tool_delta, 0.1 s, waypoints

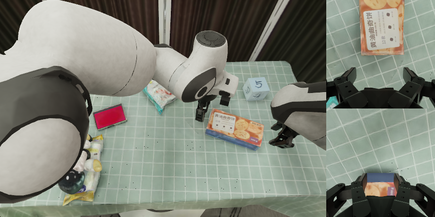R 386 674 268, -13 99 5, -36 0 -93, 50. L 152 672 367, 12 99 -4, -37 1 -93, 85. Camera 756, 0 88 48, 100 0 0

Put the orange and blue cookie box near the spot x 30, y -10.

R501501499500500501501 L499504501499501499499
